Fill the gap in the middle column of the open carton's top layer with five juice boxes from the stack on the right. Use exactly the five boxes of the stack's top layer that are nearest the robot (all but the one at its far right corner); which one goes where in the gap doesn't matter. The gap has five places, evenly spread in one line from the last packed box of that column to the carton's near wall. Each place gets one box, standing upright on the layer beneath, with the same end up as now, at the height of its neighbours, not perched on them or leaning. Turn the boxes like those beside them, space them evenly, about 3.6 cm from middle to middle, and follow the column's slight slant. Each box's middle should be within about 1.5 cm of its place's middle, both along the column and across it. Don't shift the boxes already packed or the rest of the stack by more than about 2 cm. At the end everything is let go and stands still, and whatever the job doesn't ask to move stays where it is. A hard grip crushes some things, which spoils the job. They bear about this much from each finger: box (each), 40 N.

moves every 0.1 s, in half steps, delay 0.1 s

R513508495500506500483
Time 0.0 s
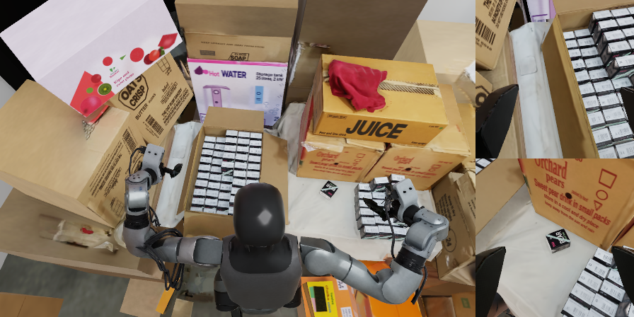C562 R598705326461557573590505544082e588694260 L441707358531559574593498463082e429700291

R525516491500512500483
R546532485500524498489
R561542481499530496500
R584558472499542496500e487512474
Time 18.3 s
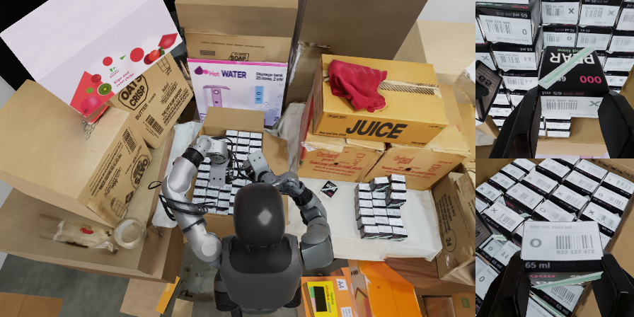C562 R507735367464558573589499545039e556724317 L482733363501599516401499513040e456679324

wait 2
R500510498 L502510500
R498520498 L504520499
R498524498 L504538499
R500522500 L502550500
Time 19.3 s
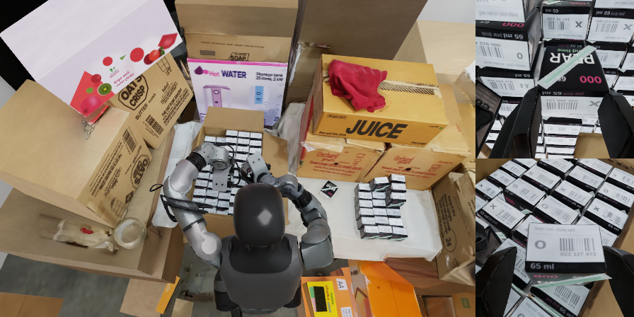C562 R506738367463558573589499545066e557725315 L484745362502599515401500513040e455684326

R510498486 L507528507
R515490473 L505520507
R526474453498498502500 L501510506502498502514
R536464441499496504500 L498506502502498502510
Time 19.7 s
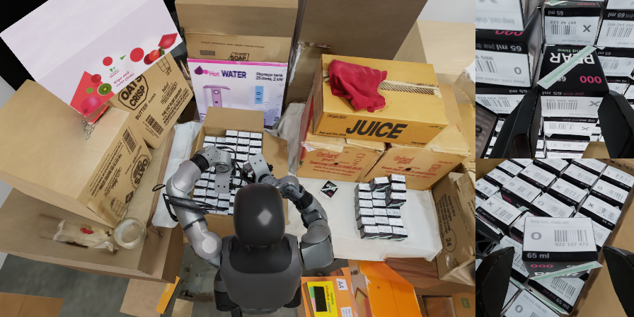C562 R509736364465558574590499543068e560726313 L485749363502599516401499513043e456686327

R574462450497490517500 L496504501500500500506
R601462465495484529500 L498504498
R629468474493486538500 L498498498
R629466474492488546500e600476390 L498490498
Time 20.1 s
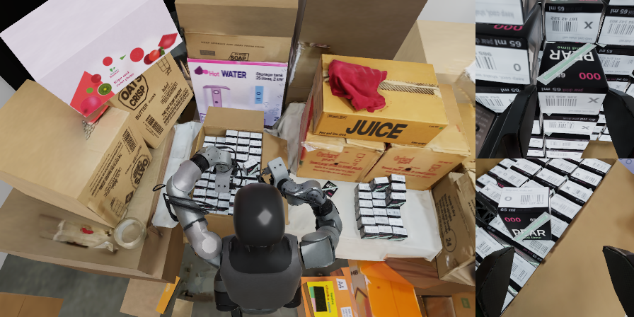C562 R525732357453555569586513549068e572725303 L485749364502599516401500513050e457686327

R642474474491496548500e583470379 L498476498
R646474473493502548500 L500464498
R644476474494510544500 L504448497
R651482470496516533500 L508440497
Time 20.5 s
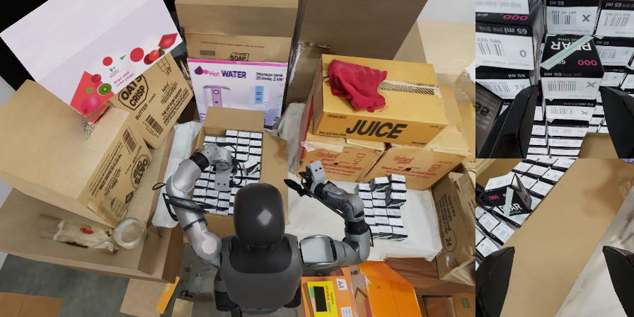C562 R548730350438545564578541547068e584720284 L485743364502599517401499514050e457683327

R653488468501522516500 L516428497498496500517
R654492464502528502500 L522426496498492500517
R654492462505534485500 L532444496496480501510e518482501
R655494459506538477500 L540464497496468499500e521490504
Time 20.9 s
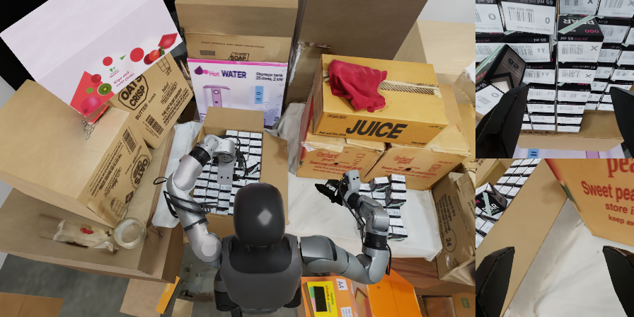C562 R571730344443542571580547536068e587715272 L489731364500598518401498511066e460678326

R655498459505538471500 L549482499497460496500
R658500461504538467500 L547492500498456498500
R658508463500536465500 L545500500498456498500
R660512464497534462500 L541502501498456500500
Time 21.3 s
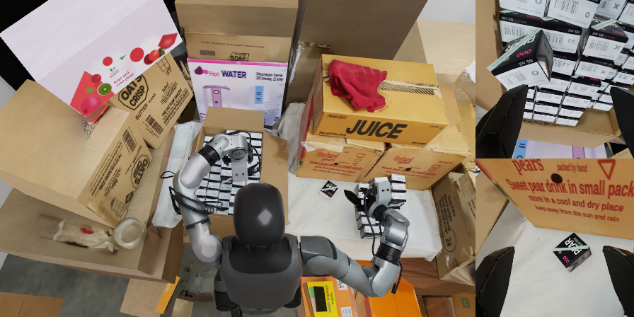C562 R599731337470548582594531516068e587710265 L498728364497599517401499487066e465676327

R656518465493532463500 L537502501500458500500
R652522466491530463500 L535500502500460500500
R628522468488526470500 L527500501500466500500
R610520470489522474500 L521500502500472500500
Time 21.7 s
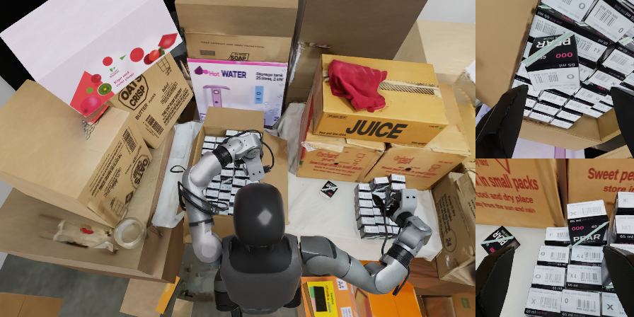C562 R621733334492553584599513501068e588708267 L505728364494599516405499468066e471676328

R582516473490518479500 L513498504500476500500
R565512476491514483500 L511498504500482500500e524490496
R539508481492508489500 L505498505500488500500e517490495
R522502486493504495500 L497502505500494502500
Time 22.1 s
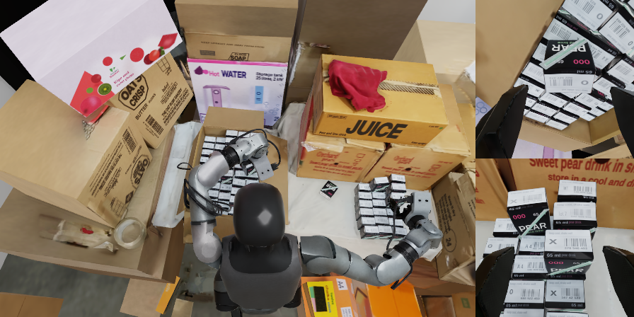C562 R635736331506556582600502491068e590707272 L509727364492599515410499457066e475675328

R510500490 L492504503
R507496493 L494502503
R507496493 L496500503
R507496493 L496500503
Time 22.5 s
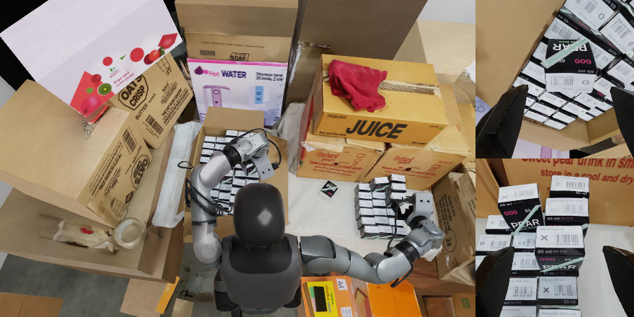C562 R635736331506557582600501491068e590706273 L508728364491599515410499456066e476674328

R505496495 L496500503
R503498495
hold
hold
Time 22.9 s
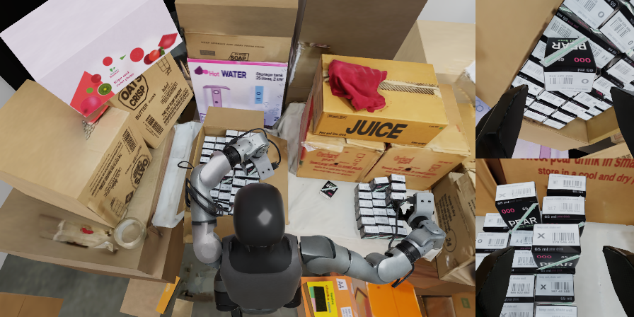C562 R636736330507558581600501491068e590706273 L508728365491598515410498456066e476674328

hold
hold
R499518506 L496510503
R500538510 L493522507
R500558522500502500500 L493536507
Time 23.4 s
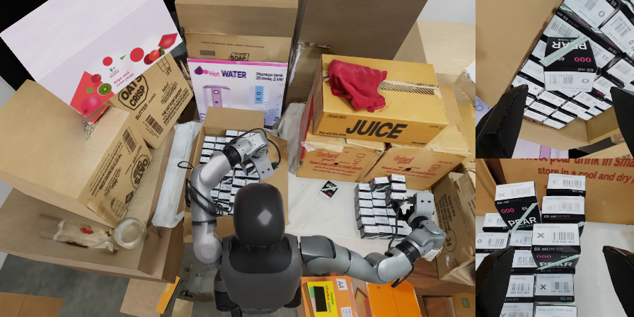C562 R635738331507557582600501491068e590707274 L508729365492599515410499456066e476675328

R503572526 L491544508
R503560526 L495538505
R504546520 L496530501
R501528508494500499490 L498516500500500500487
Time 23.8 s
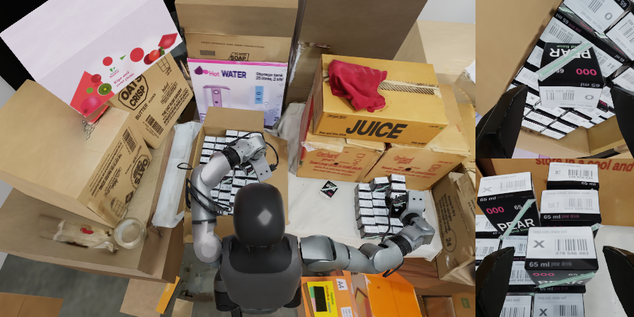C562 R636746336508556582599502490068e590710280 L507734366492599514410499456066e476677329

R500516502496500499490 L498510498500500500487
R498506498498498498493 L498506500500500500493
L498506500
R496502503 L498504500
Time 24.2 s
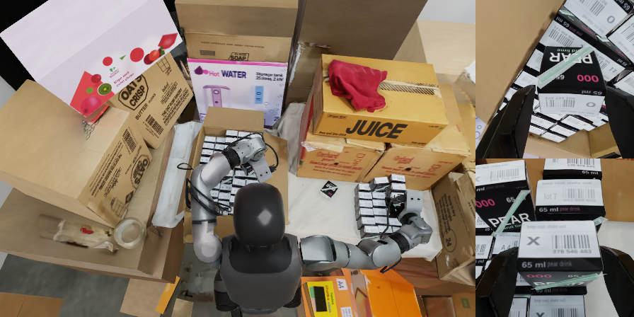C562 R636748336508558581599501489058e590710283 L507735365492599514410500456054e476678329

R497502505 L498504500
R496502503
R498502500500500498471 L500502500500500502476
R500500500500500500471 L500502498500500502476
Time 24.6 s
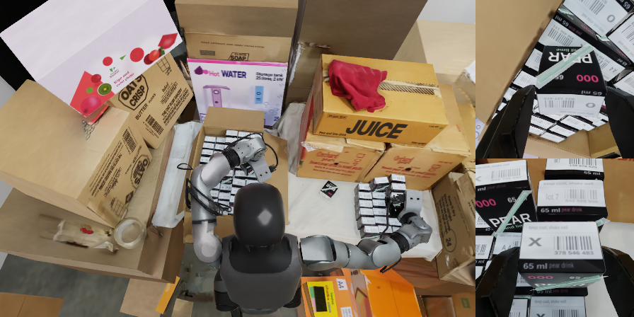C562 R636749336508558581600500490047e590710283 L507736366492599515410500456044e476678329

R500500502500500500483 L500500500500500500486
R502500500500502502489 L500500500500500500491
R500500498498500498490 L500500500500500500491
R500500500498500498490 L500500500500500500491
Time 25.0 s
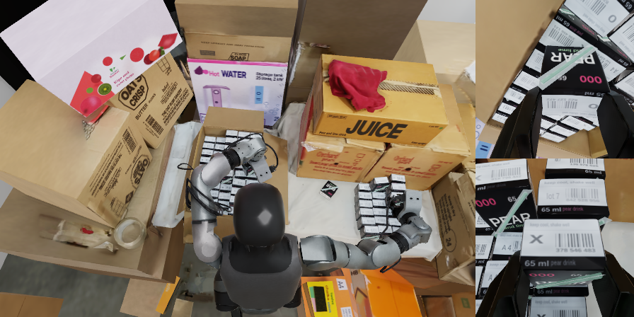C562 R636749336508558581600500490040e590710282 L507736366492599515410499455039e476678329

R500490490 L498488498
R498480480 L496478499500502500490
R479456473505498505490 L480470489500514500490
R460436479510494508490 L467470484500526498490
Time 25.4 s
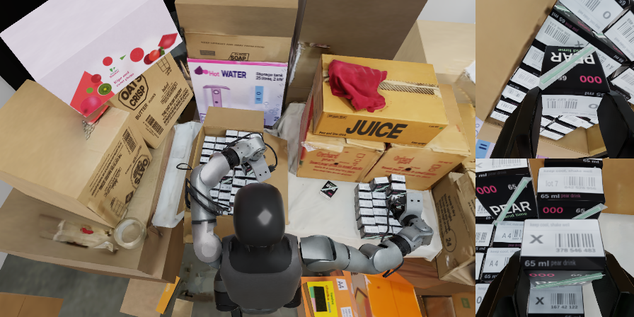C562 R636747331508561579599500489040e589710276 L505734365492599515410499457039e473677328

R415422501515484517490 L446480471500542500490
R386416519519480525490 L437494465500552500490
R359426532518474533490 L428502460500558502490
R352434535517470538490 L429508458500558502490
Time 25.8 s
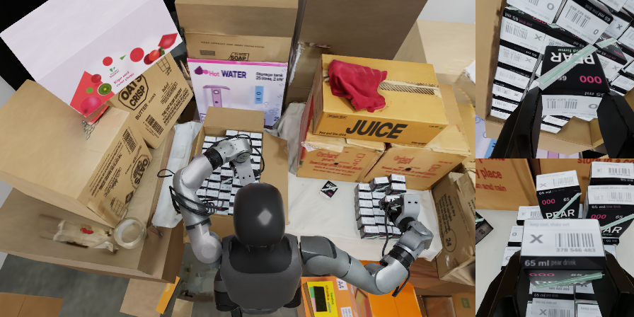C562 R619737331493557582599513500040e588708266 L493731361497599516402500480039e461674325

R347450540511466539490 L440508462500554502490
R346462538507466539490 L449508467498546502490
R346474538505464536490 L465506476498534502490
R344484539502462534490 L474506482500526502490
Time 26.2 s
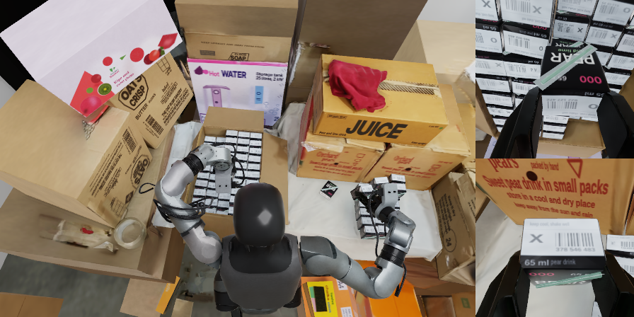C562 R596730338468549581593531518040e587709265 L484732356501599516400500503039e452674320

R347490540500462531490 L490504490500516500490
R347494540495464527490e497538564 L499502494500508500490
R347498540497468515490e491544571 L506500497
R348502538497474505490 L506500499
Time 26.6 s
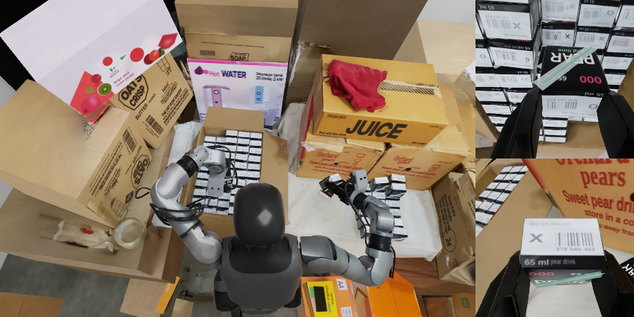C562 R570728347444541572581544538040e587714274 L481733354501599516401499511039e450674319

R348506536501482486490 L506500499
R348506536505486475490 L506498499
R346510535510490464490 L504498499
R348514534509494460490
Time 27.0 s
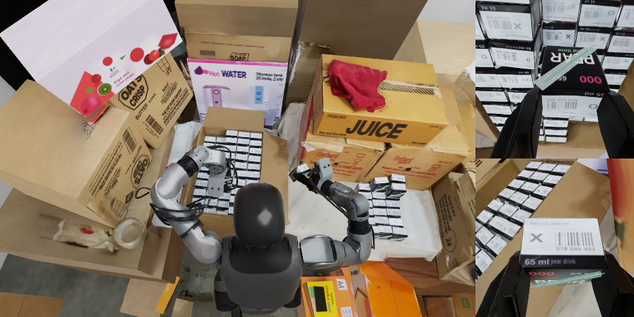C562 R541728357443545568582532548040e580722292 L481732354501599516401499512039e450674319

R354524533507498460490e435506610
R359532532505502460490e419498602
R381538528502508467490
R396536523501508471490
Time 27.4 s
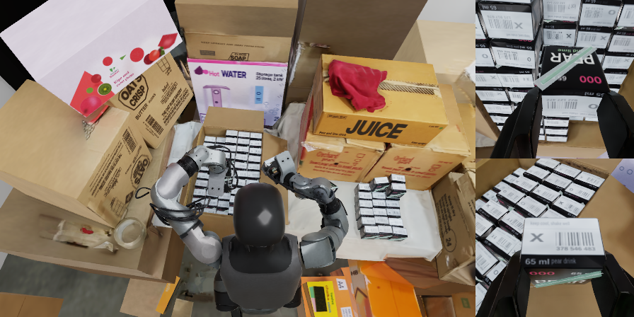C562 R520730363453553571586512549040e570723308 L481732354501599517401499512039e450674319

R433530521502510477490
R449518520503508483490
R472506513502504491490
R481496508
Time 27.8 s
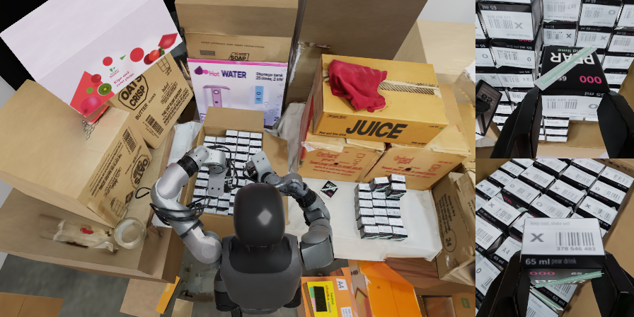C562 R508736366463559572589501545039e559724316 L481732354501599517401499512039e450674319

R491490504
R488486502
R488484502
R488484502505498503490
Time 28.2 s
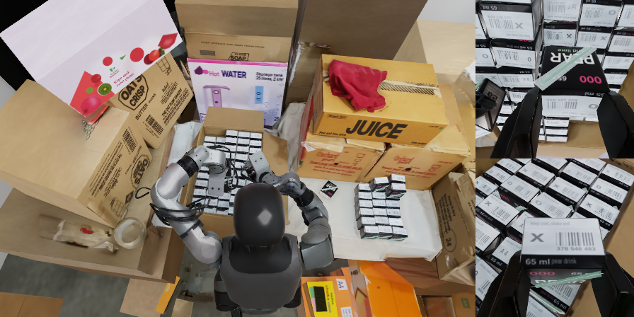C562 R508737366465560572590499544039e557724316 L481732354502599516401500512039e450674319

R490486502
R494492501
R498494500
R498496500
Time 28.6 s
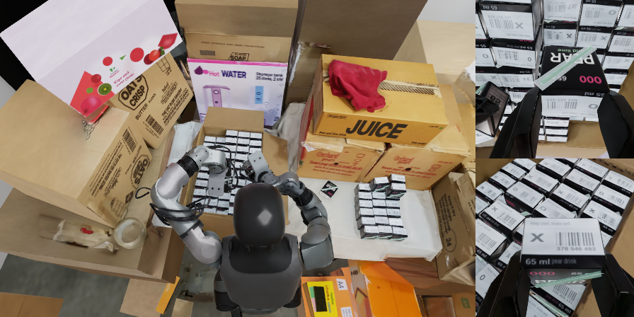C562 R507736367464558573589499545039e557724317 L481732354502599516401500512040e450674319

hold
hold
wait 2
R500510498 L506512499
R502520498 L509522496500498500490
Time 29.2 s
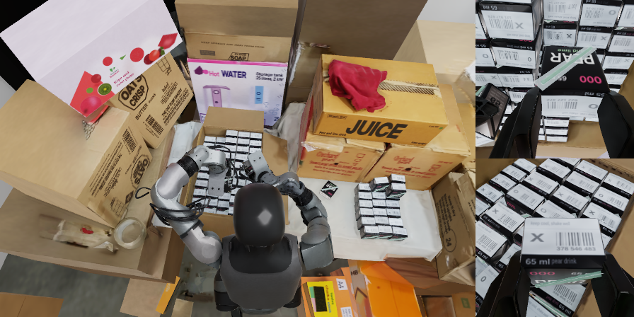C562 R507735367464558573589499545039e557724317 L481732354502599516401500512040e450675319

R501524496 L508538499
R501524496 L504546501
R500516498500500500530 L500556502
R500510498500500500530 L501558504
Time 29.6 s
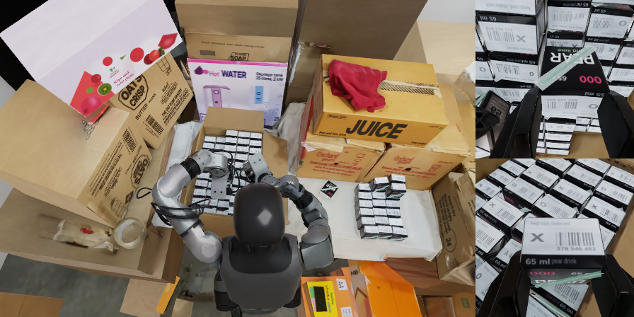C562 R507738366464558573589500545043e557725315 L483739353502599515401501510040e450677320

R502506498500500498521 L503550506
R501506496 L506540509
R507498484 L505528507
R513492471 L505520507
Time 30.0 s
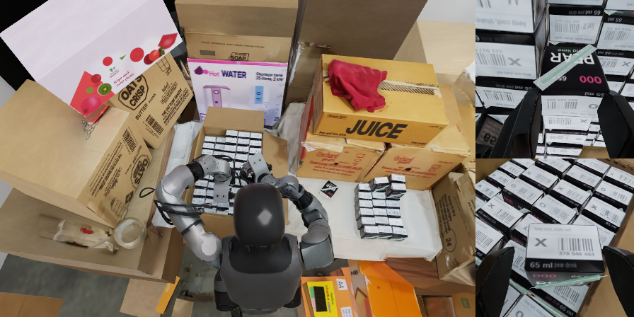C562 R507738366465557574590498544068e558726314 L484748353502599515401500511040e451681323

R525476451498498502500 L499510506502500502514
R538466440499498504500 L497504505502500502511
R573460452497490517500 L496502503500500500507
R602462469495484529500
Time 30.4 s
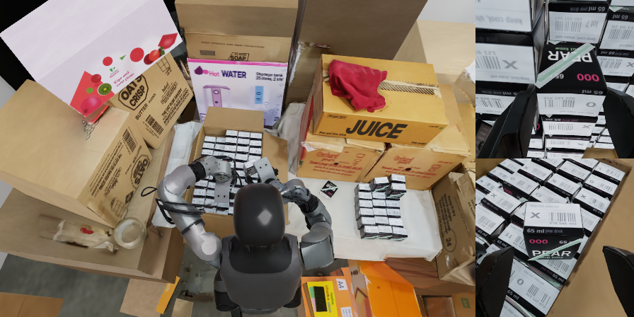C562 R513734360464557574590500544068e562726311 L484749355501599516401499511050e452682324

R631466480493486540500 L498496500
R632466478492490546500e593476389 L500488498
R644474478490498547500e578470382 L500474498
R648476475491504548500 L502464500
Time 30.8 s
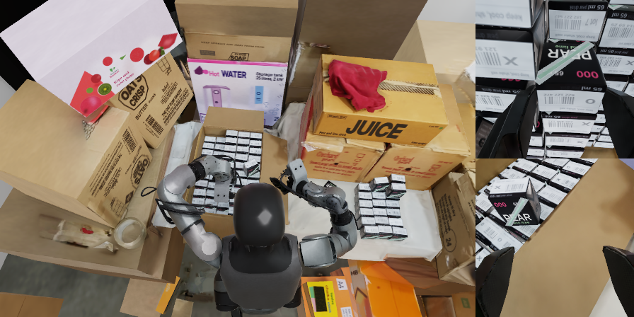C562 R537731353444552565583527549068e579723293 L484747355501599516401499511050e452680323

R646478475494510544500 L506450501
R653484472496516531500 L509440502
R655488467501524514500 L515430505500498500517e505480495
R654492464502530502500 L521424506500496500517e512480498
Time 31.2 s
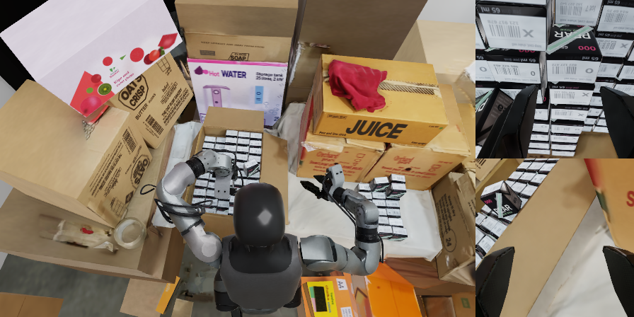C562 R559730348438543566578547543068e586718278 L485739355501599517401499511053e453677322

R654494462505534485500 L539436511500484500510
R655496459505538475500 L548450518500474500500
R658500463504540469500 L552476519500462498500
R661502466502540467500 L549486522500458498500
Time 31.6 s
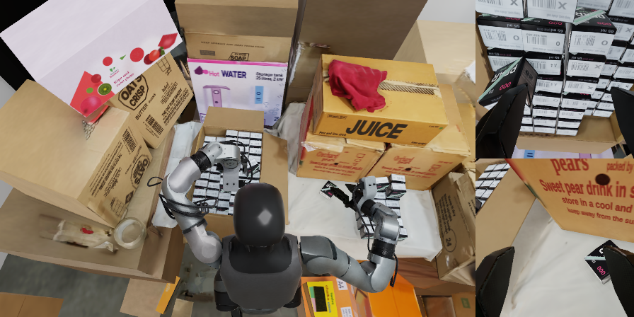C562 R584730341455545577587541527068e587713268 L492729357499599516400498502066e458674323

R662508474500540465500 L545492522502456498500
R665514480495540462500 L545494524502456498500
R660520487491538463500 L541492525502458500500
R654524488487538464500 L541492523502462500500
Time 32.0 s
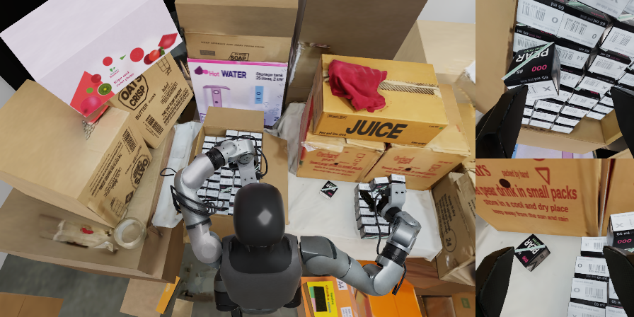C562 R610731338483550585597522506068e588710267 L501729361495599515402498479066e466674326

R634526488486534470500 L530494519502468498500
R615524485487530474500 L523496516502472498500
R587520484488522480500 L515496514502478500500
R568516483487518484500 L514496512502482500500
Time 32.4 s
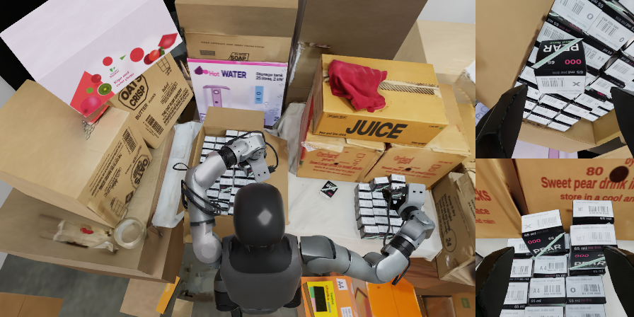C562 R631735338507555584599506488068e590707274 L507728363493599515407499463066e473675328

R542510484490510490500 L504496509500488500500
R524504485493506495500 L499498506
R512502488495502497500 L497498505
R508498490
